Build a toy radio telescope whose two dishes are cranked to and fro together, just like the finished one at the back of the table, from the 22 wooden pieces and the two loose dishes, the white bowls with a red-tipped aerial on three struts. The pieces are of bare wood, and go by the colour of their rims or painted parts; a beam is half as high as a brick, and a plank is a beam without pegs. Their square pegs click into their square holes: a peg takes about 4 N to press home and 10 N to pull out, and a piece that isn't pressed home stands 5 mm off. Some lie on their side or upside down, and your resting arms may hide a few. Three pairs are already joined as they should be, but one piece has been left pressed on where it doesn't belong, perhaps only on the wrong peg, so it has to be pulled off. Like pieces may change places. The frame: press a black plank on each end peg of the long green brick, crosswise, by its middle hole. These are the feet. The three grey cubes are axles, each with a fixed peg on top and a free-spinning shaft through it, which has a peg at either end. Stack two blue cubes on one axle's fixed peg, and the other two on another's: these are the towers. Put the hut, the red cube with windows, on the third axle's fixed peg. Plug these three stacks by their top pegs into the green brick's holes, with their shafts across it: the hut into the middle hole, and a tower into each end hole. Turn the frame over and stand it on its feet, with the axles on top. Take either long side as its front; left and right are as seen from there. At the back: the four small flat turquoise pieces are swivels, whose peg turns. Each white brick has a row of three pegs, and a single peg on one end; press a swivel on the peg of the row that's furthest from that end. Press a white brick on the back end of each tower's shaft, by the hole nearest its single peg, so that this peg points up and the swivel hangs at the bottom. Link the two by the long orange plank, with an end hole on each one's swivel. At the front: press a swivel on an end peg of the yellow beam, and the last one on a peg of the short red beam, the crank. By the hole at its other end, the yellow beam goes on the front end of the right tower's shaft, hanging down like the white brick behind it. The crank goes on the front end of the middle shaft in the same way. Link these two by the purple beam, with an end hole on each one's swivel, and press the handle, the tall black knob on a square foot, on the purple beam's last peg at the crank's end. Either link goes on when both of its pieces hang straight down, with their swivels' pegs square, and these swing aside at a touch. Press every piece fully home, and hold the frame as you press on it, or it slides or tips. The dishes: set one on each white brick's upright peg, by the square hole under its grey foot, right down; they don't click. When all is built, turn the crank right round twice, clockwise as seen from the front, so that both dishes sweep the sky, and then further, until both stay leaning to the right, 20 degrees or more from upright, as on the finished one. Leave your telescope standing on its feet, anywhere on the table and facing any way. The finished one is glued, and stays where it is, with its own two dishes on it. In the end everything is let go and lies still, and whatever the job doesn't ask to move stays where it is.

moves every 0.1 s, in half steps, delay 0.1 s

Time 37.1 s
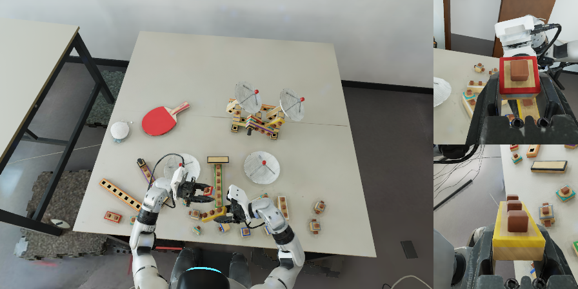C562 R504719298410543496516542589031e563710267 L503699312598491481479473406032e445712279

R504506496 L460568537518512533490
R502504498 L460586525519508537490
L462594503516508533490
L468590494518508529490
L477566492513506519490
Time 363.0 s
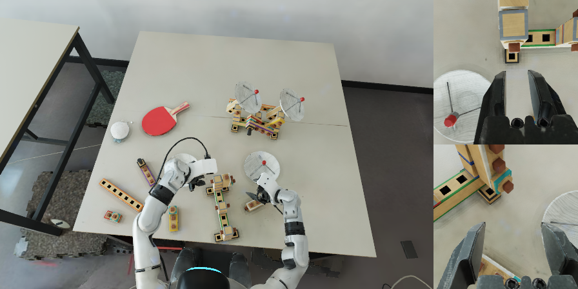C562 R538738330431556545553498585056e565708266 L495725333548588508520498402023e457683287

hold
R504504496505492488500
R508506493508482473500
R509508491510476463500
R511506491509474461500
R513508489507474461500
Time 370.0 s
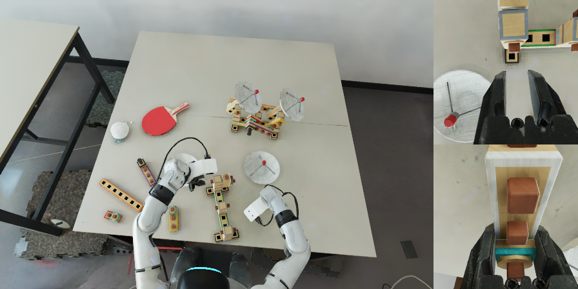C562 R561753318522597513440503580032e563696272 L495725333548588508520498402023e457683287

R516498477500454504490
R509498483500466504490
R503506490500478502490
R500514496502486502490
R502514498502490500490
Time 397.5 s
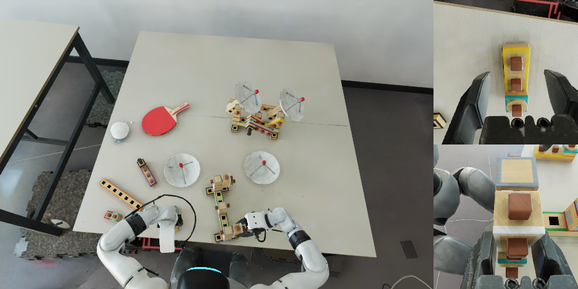C562 R523738289416551481478501598031e573697259 L463755297499600501401499489057e430694274

L502524498
L500516500
L500514498
L500516498
L502520496
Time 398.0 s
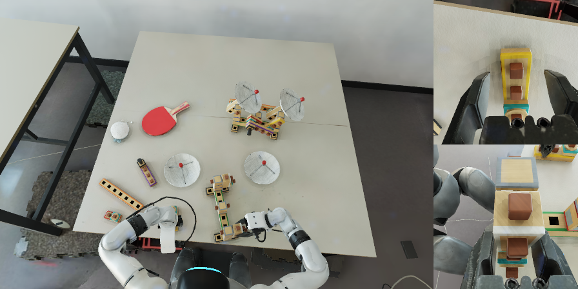C562 R523738289416551481478501598031e573697259 L463759298499600502401499489057e430696274

L502518496500500498500
L502512496500500500460
L502506496500500500460
L502504496500502500460
L502502496500502500469
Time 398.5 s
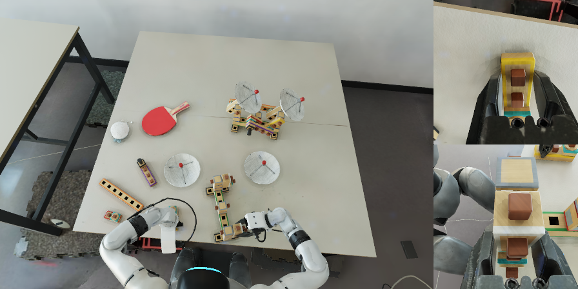C562 R523738289416551481478501598031e573697259 L463762298499600502401499488031e431697274

L500502496498502500469
L500502496498500500469
L500502496
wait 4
L502474496496498496490
L506446494494496494490
L520436493487488483490
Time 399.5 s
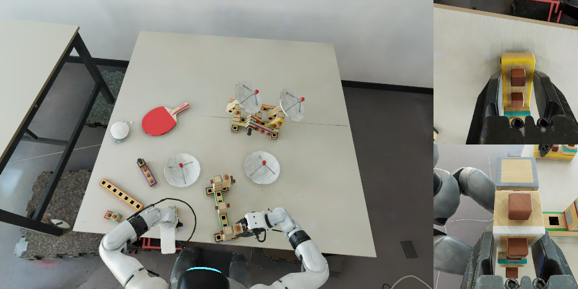C562 R523738289416551481478501598031e573697259 L462760297499600501401499487031e430696274

L530442492482480473490
L534460492478474467490
L534468496478470467490
L536474496480470467490
L534476496480470467490
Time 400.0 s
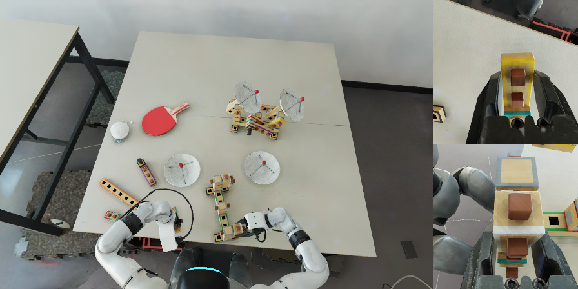C562 R523738289416551481478501598031e573697259 L467751294517598487405513471031e429693273

L534474496480470465490
L534474498480472465490
L534474498482472465490
L536472500482470465490
L534472500482470465490
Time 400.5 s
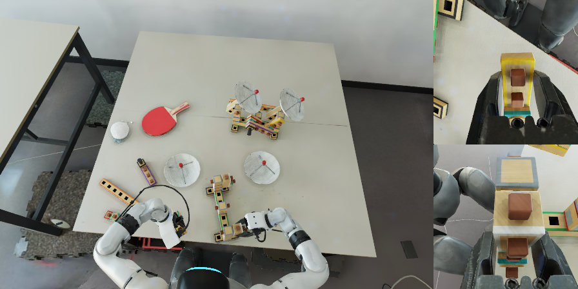C562 R523738289416551481478501598031e573697259 L473748292542588477418526449031e428695271

L534472500480470465490
L534472502480470467490
L534470502482470465490
L534470502482468467490
L534470500482470465490
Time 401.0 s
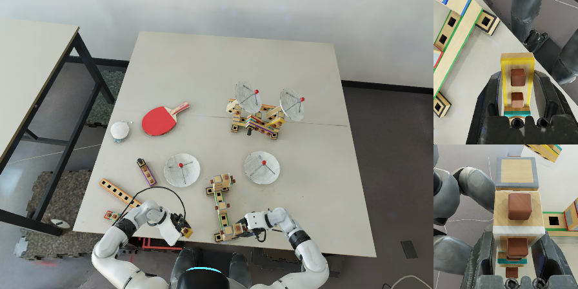C562 R523738289416551481478501598031e573697259 L479745290565572475438531428031e426697269

L534470500482470465490
L532470502482470465490
L532468502482470467490
L532470500480472467490
L530472500480470467490
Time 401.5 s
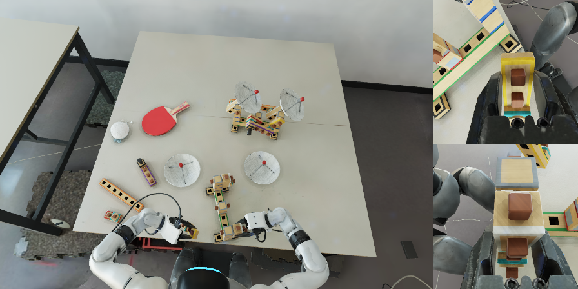C562 R523738289416551481478501598031e573697259 L486741288584551482463530412031e424699265

L528474500480470467490
L530472498480470467490
L530470498480472467490
L528470498480472467490
L528472498480472465490
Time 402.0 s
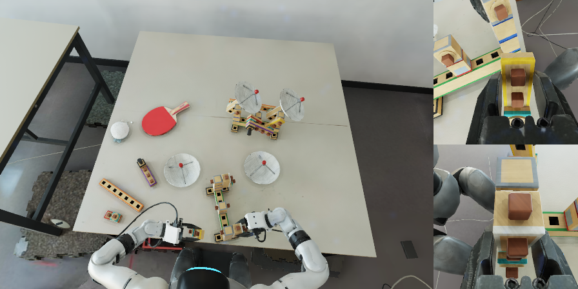C562 R523738289416551481478501598031e573697259 L491738287596529495489519402031e423702262

L530472496480472465490
L530472496480472465490
L528474498484476473490
L524480498489482479490e501524488
L520484501491486485490e503522490
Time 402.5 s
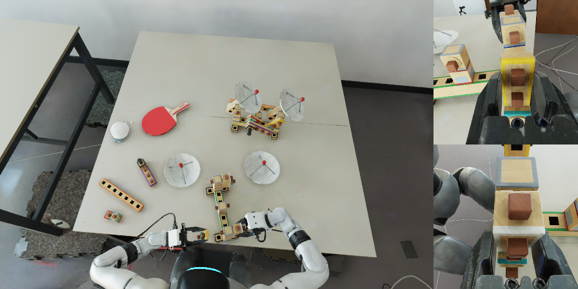C562 R523738289416551481478501598031e573697259 L497735286599508512512503401031e423707260

L520484503495490486490
L514484503499494490490
L510488499
L508492499
L510492499
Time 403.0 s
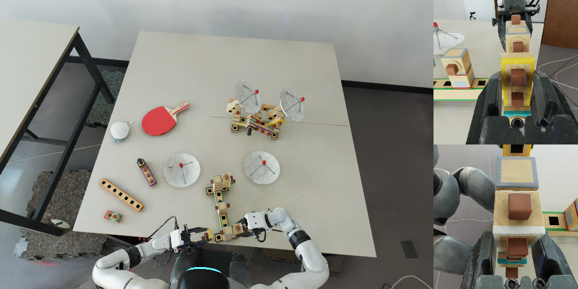C562 R523738289416551481478501598031e573697259 L500733286598502519519498402031e423710258

L510492501
L510492501
L510492501
L508492499
L506490500
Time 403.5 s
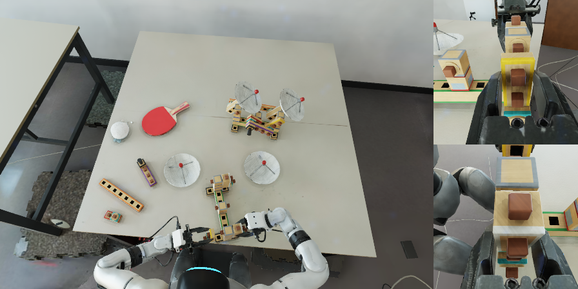C562 R523738289416551481478501598031e573697259 L501734286598502519519497402031e424711259

L504490500
L504490500
L504492500
L502492500
L502494500
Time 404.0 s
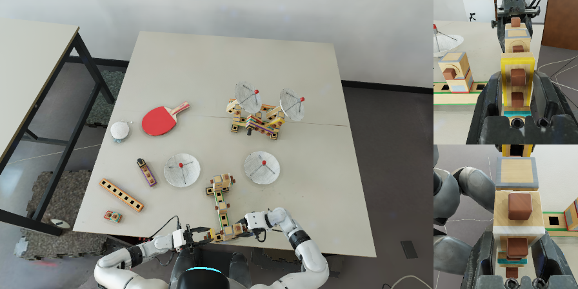C562 R523738289416551481478501598031e573697259 L502733286598502519519498402031e424711259

hold
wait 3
L500500498
L502500498
L506500498
L508502499
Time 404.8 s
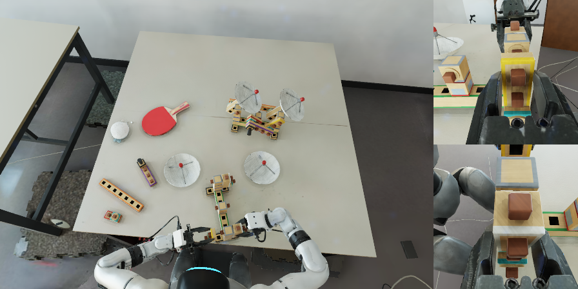C562 R523738289416551481478501598031e573697259 L502732286598501518518498402031e424711259

L510502501
L512502501
L512502501
L512502499
L508502499
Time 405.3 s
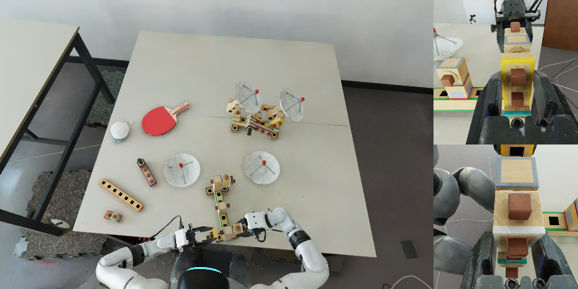C562 R523738289416551481478501598031e573697259 L504732287598501519519498402031e425712260

L504502498
hold
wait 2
L504502498
L504502498
L506502500
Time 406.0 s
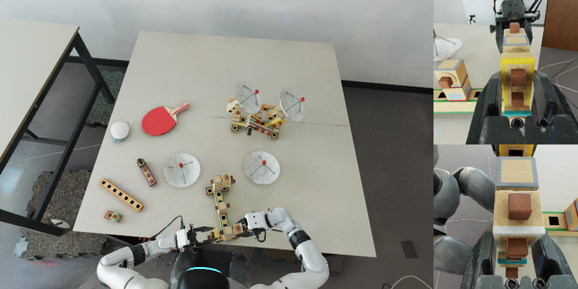C562 R523738289416551481478501598031e573697259 L505732287598501518518499402031e425712261

L506500500
L508500499
L504500500
hold
hold
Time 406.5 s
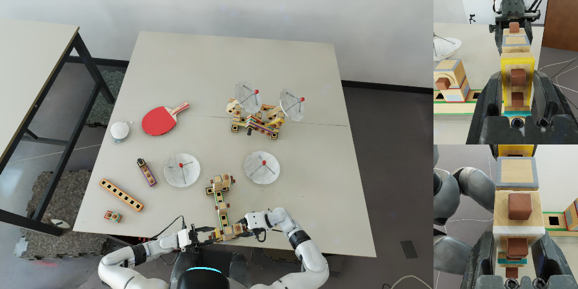C562 R523738289416551481478501598031e573697259 L506733287598501519519498402031e426713261

hold
L498498498
L494498498
L496498498
L500498498
L502500498
L504500498
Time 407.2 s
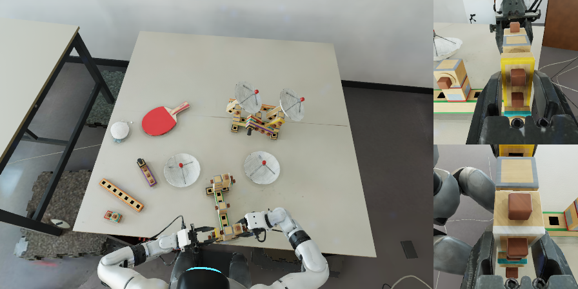C562 R523738289416551481478501598031e573697259 L506732287598501519519498402031e426713261

L502500500
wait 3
L502502500
L504502500
L504500500
L504500502
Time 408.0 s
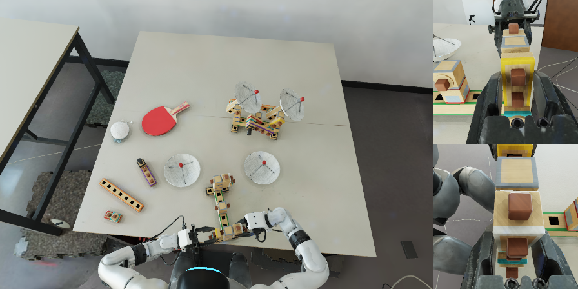C562 R523738289416551481478501598031e573697259 L506732287598501518518498402031e426713261

L504500502
L506500502
hold
hold
hold
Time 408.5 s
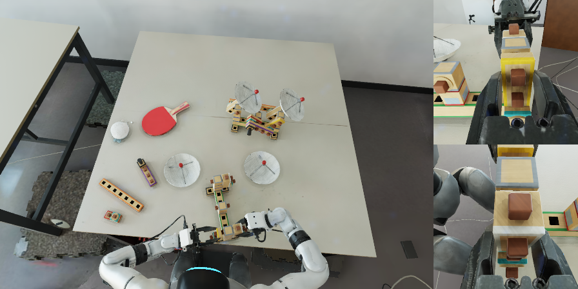C562 R523738289416551481478501598031e573697259 L507732287598501518518498402031e427713262

hold
R498500500 L504500500
R496500498500498502490 L508498501
R494498498 L512498501
R492498497500496504490 L514498501
R492498495 L510498499
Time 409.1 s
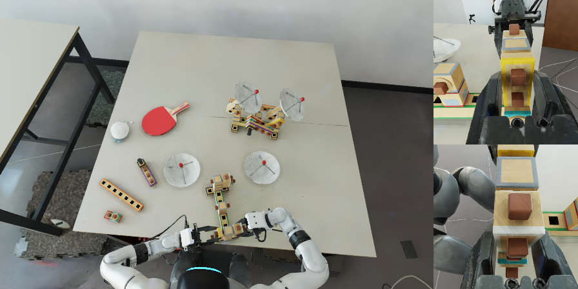C562 R523738289416551481478501598031e573697259 L508732287598501518518498402031e427714262

R492498497 L506498498
R492498497 L504498498
R492498497 L504498498
R492498497 L502498498
R492498497 L502498498
R492498497 L504498498
R492498497 L502498498
R492498497
R492498497 L504498498
R494498496 L502498498
R494498496 L502498498
R492498497 L504498498
R498500498500500500490 L500500498
R502502500 L496500498
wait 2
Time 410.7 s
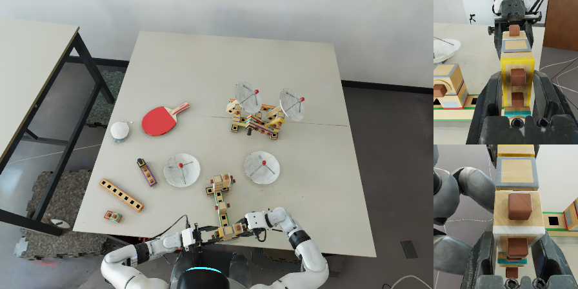C562 R523738289416551481478501598031e573697259 L509732287598501519519498402031e427714262

hold
hold
R502500500500502498521 L498500500500500500521
R502500500500502498521 L500500500500500500521
R502500500500502498517 L500502500500500500517
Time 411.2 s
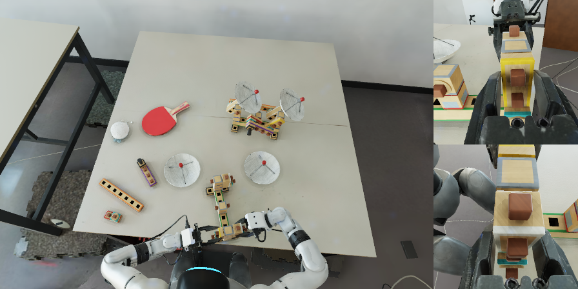C562 R522738289416550480477500597041e573698259 L509732287598501518518498402040e427714262

R504502502
R504502502
hold
hold
R510492501 L474488496
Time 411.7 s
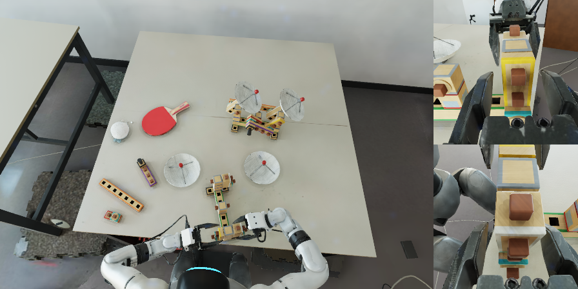C562 R523738289416551481478501598051e573697259 L509732287598501519519498402050e427713262

R516482503 L449476491498498502500
R518478505 L429474495496492502500
R514478505 L428478499492488503500
R514480505500500502500 L422484505492484505500
R508484505 L450486505494490500500
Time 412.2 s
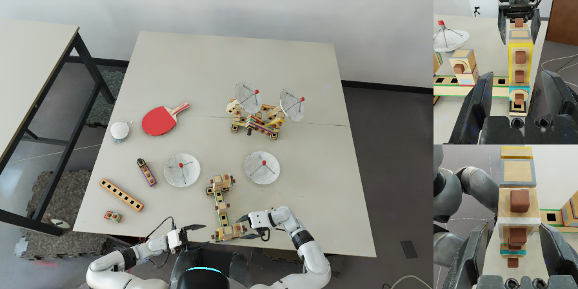C562 R526735289416551480478501597051e574695258 L495731286597507523524497403050e421705256

R508484505 L449494510492486503500
R510482505 L437504514488482507500
R514480505500500502500 L419514518487476513500
R515478507 L419514518487474513533
R515478507 L415516518487474513533
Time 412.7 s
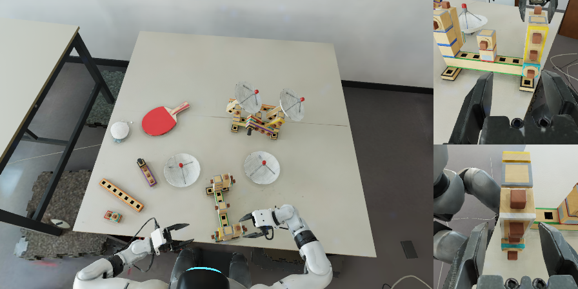C562 R528732289416551480477501597051e574694257 L481731288593515534536493407056e418695250

R515478507 L415516518487474513521
R510484505500500502500 L413518520485474513505
R506490506 L411518520485472515500
R504492504 L409518520485472515500
R502494504 L409520518487472515500
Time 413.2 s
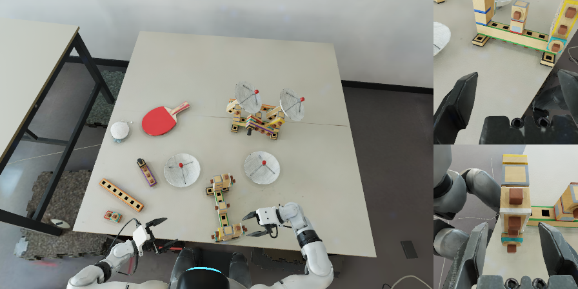C562 R531729290416551479477501597051e574693257 L464734292583528548552488416083e417688246

R500494502 L407520518487472517500
R500496504 L405520518485472517500
R498496502 L405520516485472517500
R498496502 L403522515483472517500
R498496502e496490506 L401520515485472519500
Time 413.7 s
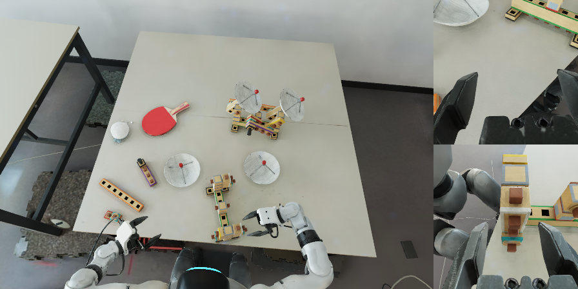C562 R531729290416551479477502597051e574693257 L447737295571540558567486427083e418684245

R500496502e496490506 L401520515485472519500
L399518515485470519500
R502506498 L399518515485470519500
L397516515485470519500
L397514517487472519500
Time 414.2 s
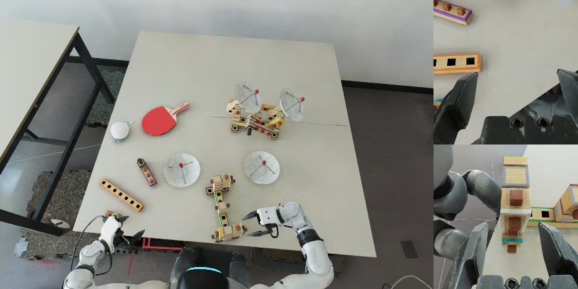C562 R531728290416550479476501597051e574692258 L429741298554554564581488442083e418683245

L399512517487472519500
L401512517487472519500
L407512514489472517500
L417510514491476515500
L427504511493480515500
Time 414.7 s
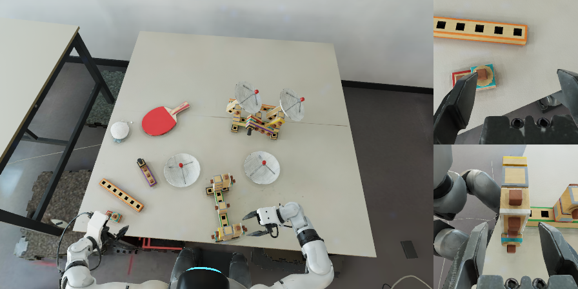C562 R531728290416550479476501597051e574692258 L411746301537566566590492457083e418686246

L444498508495484510500
L456504507497488510500
L466510508499492508500
L469510510499492508500
L468506508499492508500
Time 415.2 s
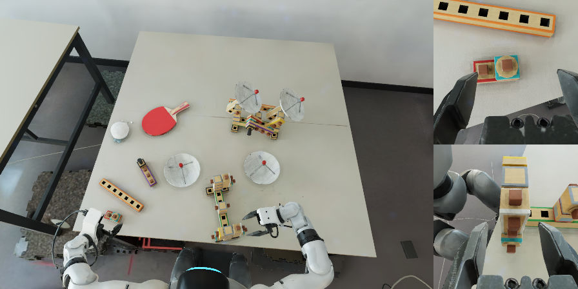C562 R531728290416550479476501597051e574691258 L405749303530569566593494464083e417690248

Re496490506 L470504506501492508500
Re496490506 L472504504501492508500
L470504506501492508500
R504506498 L472504506499494508500
L474498504500494506500
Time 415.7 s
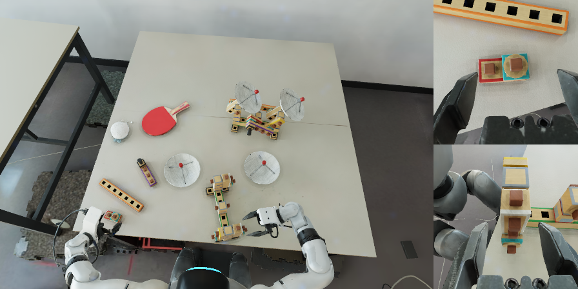C562 R531729290416550479476501597051e574690258 L403752305527571566594495467083e417693249

L478492499500494506500e497504492
L480492499500496504500
L484490503
L483484511504496506500
L486496495
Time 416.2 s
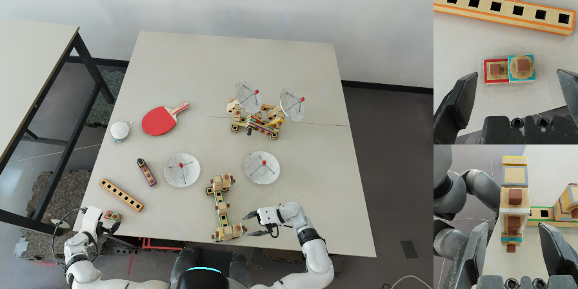C562 R531729290416550479477501597051e574690258 L401752306526571566594496467083e417695249

L490500495
L496498498
L496496502
hold
hold
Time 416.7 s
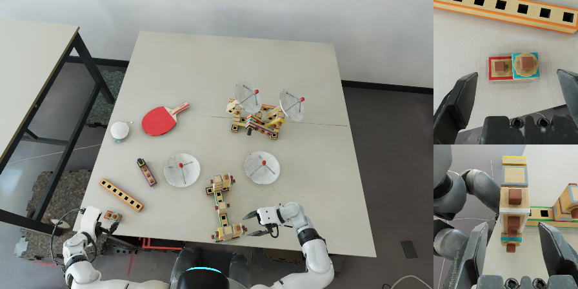C562 R531728290416550479477501597051e574690258 L400752305524571566595497469083e417695249

hold
hold
L503516508
L505528516
L503526518
L499522516
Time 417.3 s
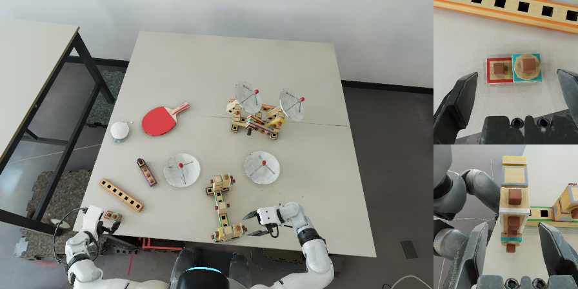C562 R531728290416550479477501597051e574690258 L401755307524571566595497469083e418697250

L501522514
L503520512
L499516510
L500510506
L502512506
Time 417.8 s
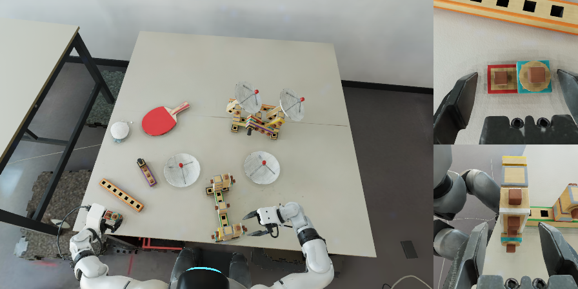C562 R531728290416550479477501597051e574690258 L401759310523571566595498470083e419703253

L504512506
L503514508
L502512506
L504508502500500500460
L502504500500500500460
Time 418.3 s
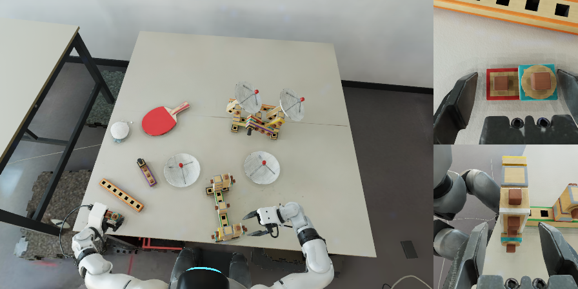C562 R531728290416550479477501597051e574690258 L401761311523571566595498470077e420706255

L504502500500502498460
L504502502500500498460
L502502502500500500460
L504502502500500498460
hold
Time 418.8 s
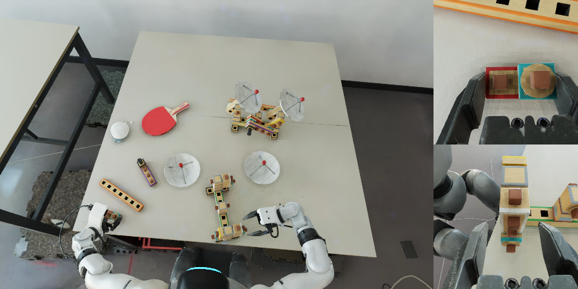C562 R531728290416550479477501597051e574690258 L401761311523571566595498470063e420706255

hold
hold
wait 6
L510472499500504500490
L518444501500508500490
L558434504500522498490
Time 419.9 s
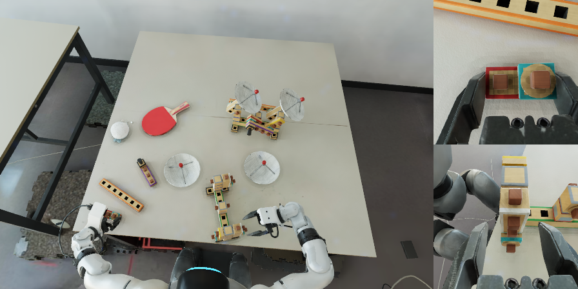C562 R531728290416550479477501597051e574690258 L401758311524571566595497469063e420703254

L589438508500534498490
L601456507500540500490
L593468508500538502490
L577480507502532502490
L573478509504532504490
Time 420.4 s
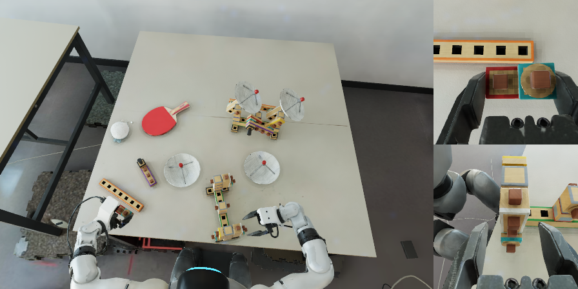C562 R531728290416550479477501597051e574690258 L419749312539571558585495448063e418691251

L575480511504534504490
L569480511504532504490
L569486511504530504490
L577490511504532502490
L573490511506532502490
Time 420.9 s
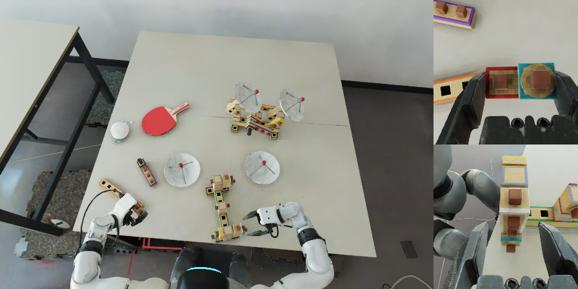C562 R531728290416550479477501597051e574690258 L434747313551572547571495430063e418690253

L573492513506532504490
L577494513506534502490
L573494513506530502490
L573498511506530502490
L575502511506532502490
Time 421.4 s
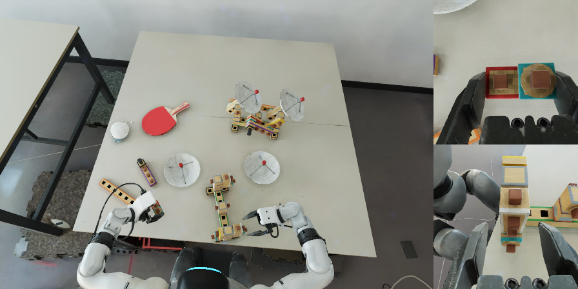C562 R531728290416550479477501597051e574690258 L451748314561572534553495416063e420694258

L573502511506532502490
L567506511506530502490
L557510512506526502490
L553510510506524502490e522530527
L543506511506520502490
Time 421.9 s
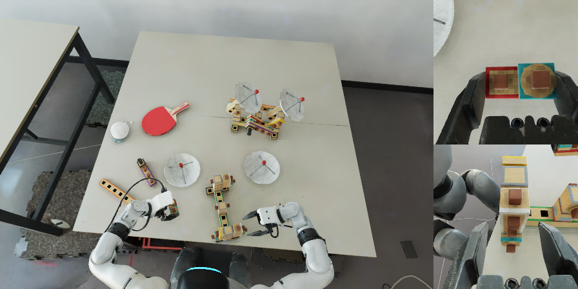C562 R531728290416550479477501597051e574690258 L466752315567572520533495406063e424699266

L527494514508512499490
L515496515508508499490
L515500513508506499490
L517502513510508497490
L515502511508506497490
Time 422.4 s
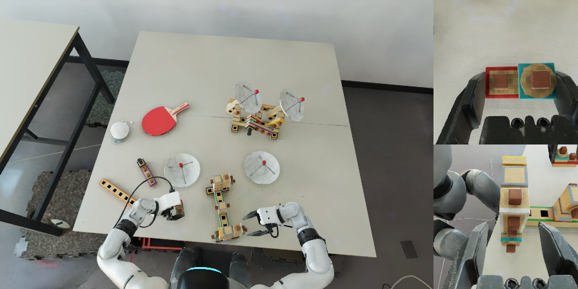C562 R531728290416550479477501597051e574690258 L471756315568572515526495404063e427704269

L511504509508506499490
L511504507506506500490
L511504507506506500490
L511500507506504498490
L508496505506504498490
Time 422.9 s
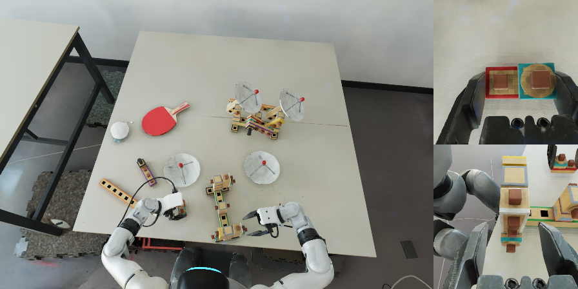C562 R531728290416550479477501597051e574690258 L473759316568572514524496403063e429706270

L506492506506504498490
L507488508506504498490
L507488508506502498490
L506488506506502498490
L506488506506502498490
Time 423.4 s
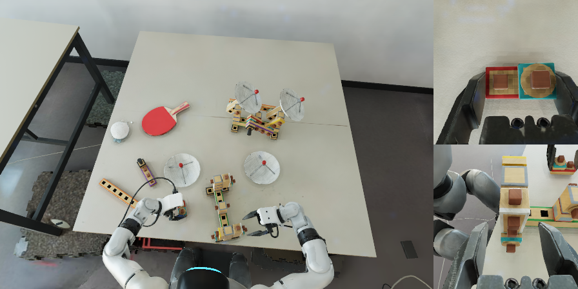C562 R531728290416550479477501597051e574690258 L473760316568572513523496403063e430707270

L505488508
L503490508
L500494504
L500496504
L500496502
